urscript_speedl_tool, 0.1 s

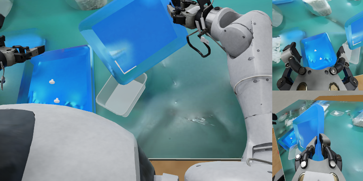R -9 609 559, -69 26 67, 72 23 66, 6. L -447 619 487, 19 60 77, 97 -2 -23, 121. Camera 858, -16 88 44, 98 17 0

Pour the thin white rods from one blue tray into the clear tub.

speedl(in_tool([0.050, -0.097, -0.044, -0.15, 0.04, -0.30]), a=5) # right
rq_move(255) # right
speedl(in_tool([0.000, 0.000, 0.000, 0.00, 0.00, 0.00]), a=5) # left
rq_move(0) # left
